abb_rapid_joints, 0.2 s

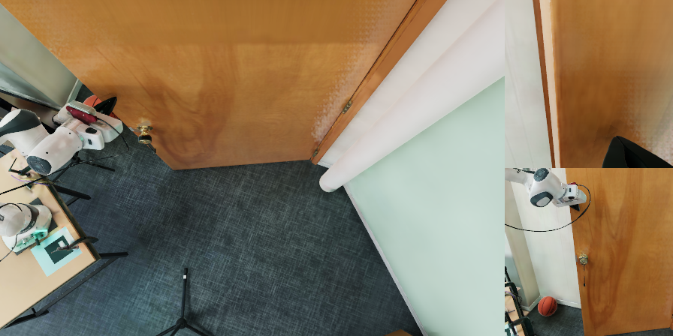R joints 32 -27 -32 -130 33 159 -17, 607 -13 326, 76 38 -53, 49 -87 9, 0. Camera 684 -668 1527, 12 16 -98, 79 -61 0
MoveAbsJ [32.1,-26.5,-31.8,-130.2,32.6,159.1,-17.2], vmax, fine, tool0;
g_MoveTo 0.0;

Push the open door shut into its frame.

MoveAbsJ [37.1,-12.6,-30.7,-117.7,34.3,158.5,-13.7], vmax, fine, tool0;
